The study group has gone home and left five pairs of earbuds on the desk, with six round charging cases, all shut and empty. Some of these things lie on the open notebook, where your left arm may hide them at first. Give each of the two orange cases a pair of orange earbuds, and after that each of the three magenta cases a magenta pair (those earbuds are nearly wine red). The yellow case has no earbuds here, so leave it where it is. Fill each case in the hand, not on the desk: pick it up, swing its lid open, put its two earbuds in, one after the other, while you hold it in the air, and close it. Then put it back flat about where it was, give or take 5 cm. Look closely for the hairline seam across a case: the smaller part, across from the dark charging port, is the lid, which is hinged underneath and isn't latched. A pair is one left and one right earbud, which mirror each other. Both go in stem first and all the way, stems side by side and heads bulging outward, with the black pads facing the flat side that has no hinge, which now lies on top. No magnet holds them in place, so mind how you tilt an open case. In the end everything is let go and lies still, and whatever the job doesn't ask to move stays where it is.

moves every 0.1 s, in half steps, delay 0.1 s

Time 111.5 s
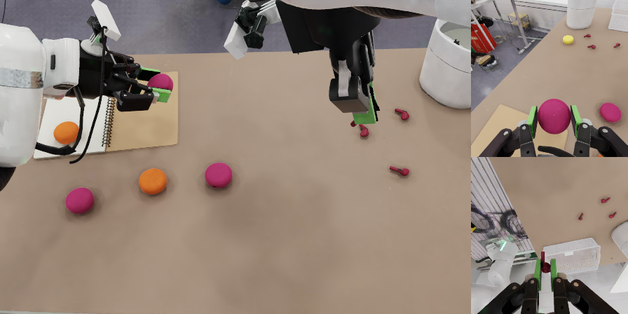C552 R531595344531595491524501597016e589543264 L461638401580550533538499408049e405542281

R502468551498488487490 L593438439517520461490
R494490541500492492490 L594446437514522461490
R495494528500496494490 L593448439511520461490
R500494511 L596450439510520460490
R502498507 L598454436510520460490
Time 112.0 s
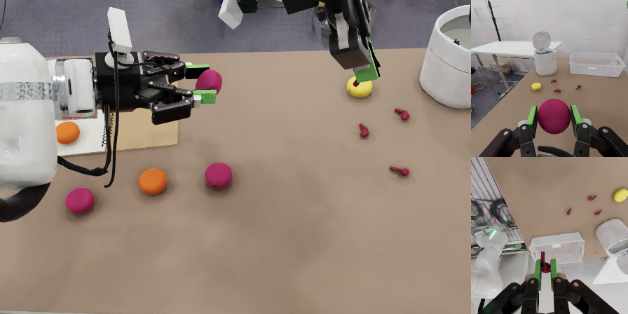C552 R531591352537593493517501599016e584546271 L486623384597515519519499402049e405542278

R500502506 L600460437507520460490
R502500504 L597462440504520460490
R502500504 L598462439503520459490
R503500506 L598464439503520459490
R503500506 L599466442500520459490
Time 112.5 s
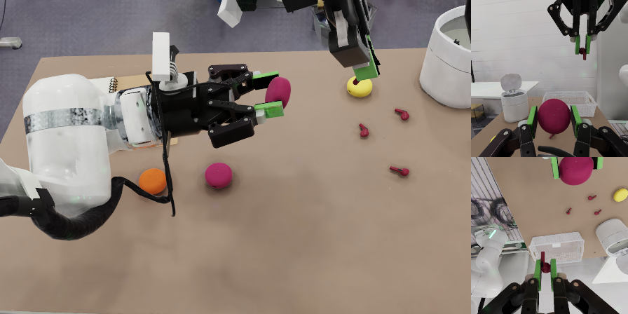C552 R530591352537593493517501599016e583546272 L515611363597475497496500400049e414545286

R502500504 L599468442499520460490
R502500504 L582474453498516468490
R502500504 L568480462498514473490
R502500504 L542484479498508482490
R502500504 L528492488500504489490
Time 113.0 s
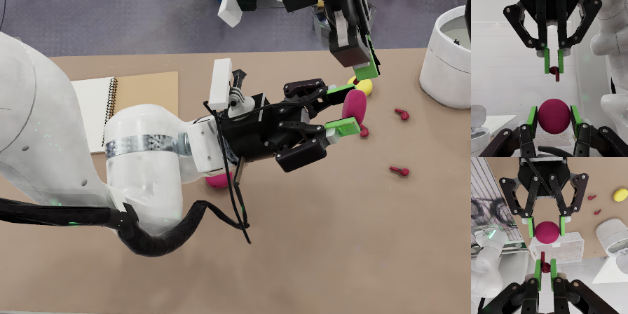C552 R531591352537592493517501599016e583546272 L532605352587453485483500402049e423550294

L511498500
L503496503
L500500506
L502502504
L502500504
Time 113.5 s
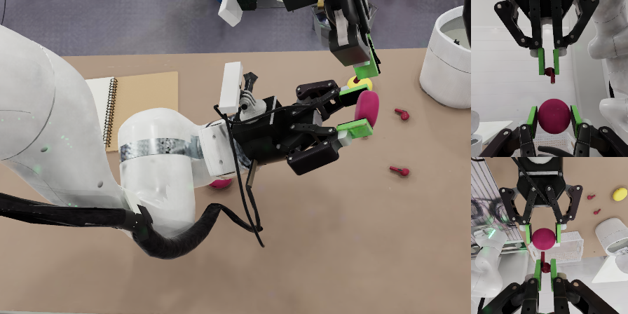C552 R531591352538592493517500599016e583546272 L533605352586452485482500402049e425551295

L502500504
L502500504
L502500504
L502500504
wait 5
R486530500502500507490
R469558501503500511490
R476570499503500508490
R493554496
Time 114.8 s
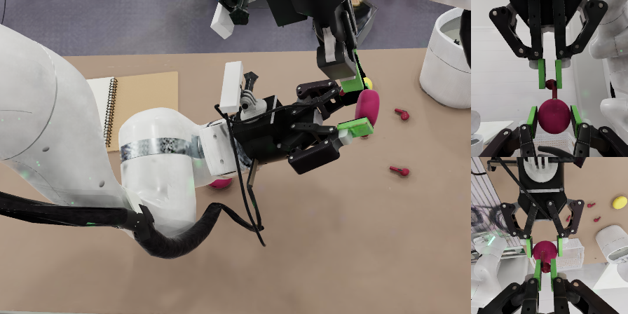C552 R526600353534594494517500599016e584546271 L533605352586452485483500401049e425551295

R503528497
R507516498
R508506497
R507502496
R506496497
